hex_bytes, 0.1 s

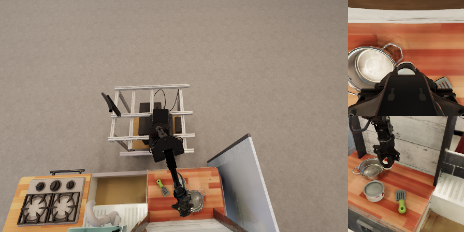R 39 874 -57, 0 100 -1, -100 0 -4, 23. Camera 942, 0 90 43, 100 0 0

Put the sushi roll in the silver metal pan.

7DA7878097FE7FB7E2FFF
